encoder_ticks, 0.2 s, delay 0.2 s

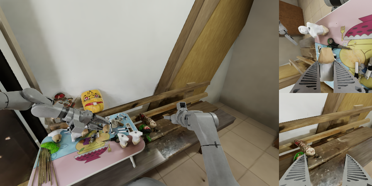R joints -65 1 0 -114 0 -69 -1, 508 -227 65, 76 0 -65, -1 -100 -1, 119. L joints -17 71 117 -76 41 -50 11, 398 242 98, 31 -66 -68, -22 65 -73, 43. Base. Camera -120 23 640, 86 0 -50, 0 -100 0
1305,2061,2048,750,2047,1258,2037,119,1856,2853,3378,1184,2517,1485,2174,43,0,0,2048

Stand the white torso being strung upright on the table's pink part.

1305,2061,2048,750,2047,1258,2037,119,2016,2906,3380,1165,2688,1673,2592,39,0,0,2048
